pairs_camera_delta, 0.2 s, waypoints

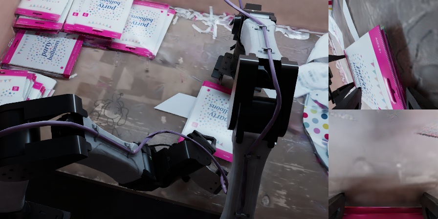R 193 -63 965, 0 49 87, 93 32 -17, 78. L 102 92 858, 57 -19 80, -46 72 51, 46. Camera 833, 0 -47 -88

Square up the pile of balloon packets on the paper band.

R: position x=+0 y=-2 z=-1 rotation rx=+0.6 ry=+0.0 rz=-0.1 grip=+1 | L: position x=+1 y=-2 z=-1 rotation rx=+0.4 ry=+0.0 rz=-0.7 grip=+1
